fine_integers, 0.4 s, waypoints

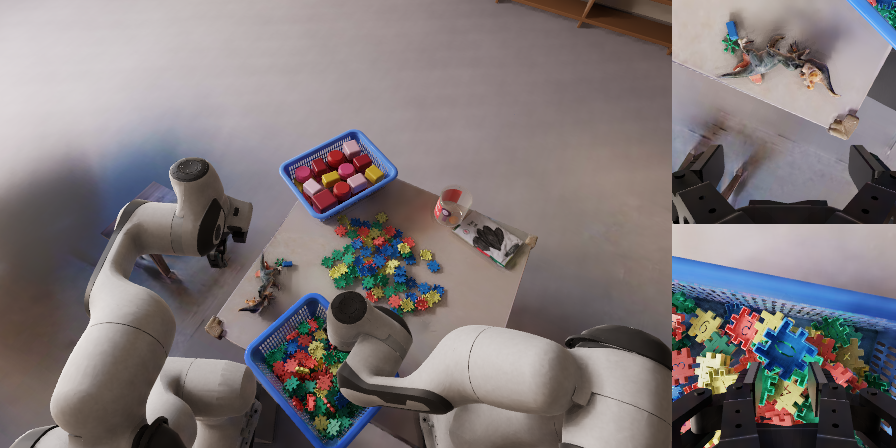R 137 -5 149, 0 -1 -100, -54 -84 1, 32. L 333 306 309, 2 2 -100, -100 4 -2, 85. Camera -119 24 1217, 51 1 -86, 4 -100 1
13705,-514,14852,30035,-8817,106,3222,33327,30592,30903,-21598,22476,-1,8489

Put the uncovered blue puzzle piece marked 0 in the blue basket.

7934,2364,11766,30137,-8966,-114,44,33326,30592,30902,-21598,22477,-1,8493
